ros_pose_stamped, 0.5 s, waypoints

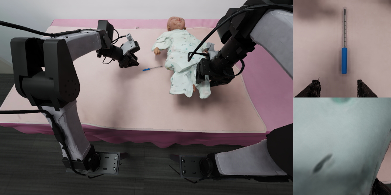R 300 -201 168, -6 10 -99, -9 -99 -10, 57. L 475 83 83, 20 -71 -67, -96 -29 2, 35. Camera 56 6 561, 41 3 -91, 4 -100 -1
right_pose: {position: {x: 0.2996, y: -0.2007, z: 0.1682}, orientation: {x: -0.997, y: 0.042, z: 0.031, w: 0.050}}
right_gripper: {position: 0.0566}
left_pose: {position: {x: 0.4748, y: 0.0834, z: 0.0834}, orientation: {x: 0.738, y: -0.540, z: 0.319, w: 0.247}}
left_gripper: {position: 0.0348}

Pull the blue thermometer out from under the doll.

right_pose: {position: {x: 0.3000, y: -0.2003, z: 0.1691}, orientation: {x: -0.998, y: 0.035, z: 0.025, w: 0.052}}
right_gripper: {position: 0.0169}
left_pose: {position: {x: 0.4812, y: 0.0385, z: 0.0230}, orientation: {x: 0.739, y: -0.540, z: 0.318, w: 0.247}}
left_gripper: {position: 0.0345}
